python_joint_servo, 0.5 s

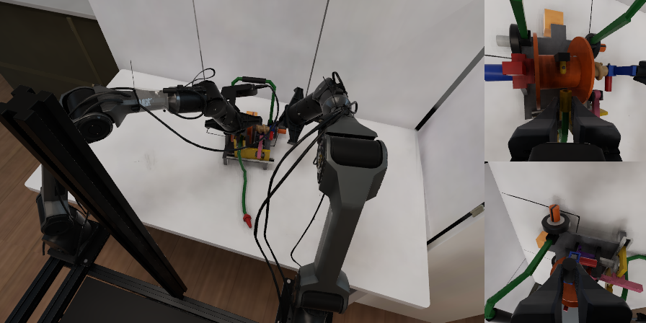R joints 9 114 -86 33 48 69, 449 -141 145, 26 47 -85, -93 -11 -35, 15. L joints -43 119 -93 12 42 -59, 394 -28 132, 40 -24 -89, 8 -95 30, 14. Camera -159 -195 799, 55 16 -82, 29 -96 0
right.servo_j([0.165, 1.998, -1.510, 0.576, 0.842, 1.213])
right.gripper.move(0.015)
left.servo_j([-0.759, 2.077, -1.628, 0.212, 0.729, -1.027])
left.gripper.move(0.014)

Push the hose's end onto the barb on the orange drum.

right.servo_j([0.165, 2.005, -1.517, 0.570, 0.862, 1.209])
right.gripper.move(0.000)
left.servo_j([-0.741, 2.066, -1.641, 0.229, 0.731, -1.023])
left.gripper.move(0.000)
